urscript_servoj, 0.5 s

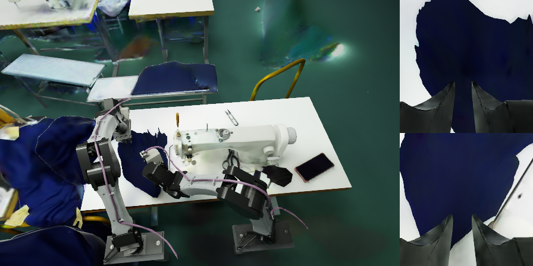R joints 64 111 67 4 22 21, 267 169 77, 66 47 -59, 55 -84 -5, 24. L joints 9 127 102 -47 3 7, 463 320 51, 31 -1 -95, 3 -100 2, 21. Camera -97 -8 949, 54 -3 -84, -8 -100 -2
servoj([1.1102, 1.9357, 1.1746, 0.0718, 0.3910, 0.3689]) # right
rq_move(185) # right
servoj([0.1604, 2.2220, 1.7885, -0.8260, 0.0583, 0.1230]) # left
rq_move(194) # left

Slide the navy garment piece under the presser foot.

servoj([1.1217, 2.1334, 1.3502, 0.0307, 0.3463, 0.3087]) # right
rq_move(188) # right
servoj([0.1604, 2.2925, 1.8093, -0.8436, 0.0434, 0.1601]) # left
rq_move(197) # left
